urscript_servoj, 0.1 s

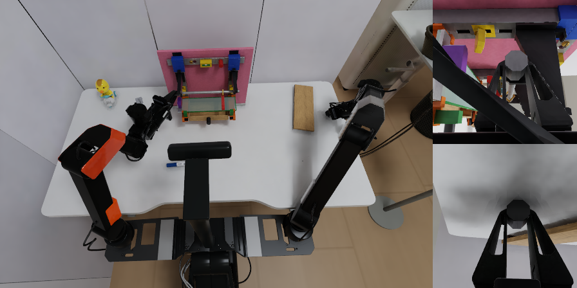R joints -34 132 -110 47 25 130, 429 -543 15, 47 17 -87, -34 94 0, 19. L joints -27 107 -41 -70 -3 -89, 429 105 177, 86 -50 0, 0 0 100, 19. Camera -147 -32 806, 49 -1 -87, -5 -100 -1
servoj([-0.5943, 2.3012, -1.9143, 0.8129, 0.4419, 2.2610]) # right
rq_move(208) # right
servoj([-0.4667, 1.8620, -0.7081, -1.2133, -0.0520, -1.5456]) # left
rq_move(208) # left

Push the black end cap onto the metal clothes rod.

rq_move(242) # right
servoj([-0.4712, 1.8613, -0.7058, -1.2154, -0.0553, -1.5472]) # left
rq_move(239) # left
